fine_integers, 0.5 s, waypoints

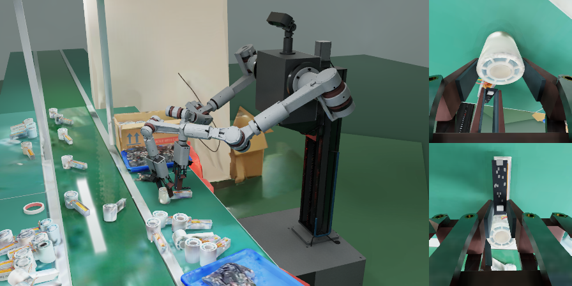R 512 27 64, 13 2 -99, -12 99 0, 19. L 568 35 46, -25 -19 -95, 46 -89 5, 55. Camera 942 1677 880, -32 -88 -34, -94 34 0
51200,2721,6363,-1802,30002,165,1869,56793,3508,4609,28988,6943,-4455,5454

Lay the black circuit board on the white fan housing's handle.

51377,2971,5913,-1792,30005,150,1713,56777,3511,4620,28986,6948,-4459,4951
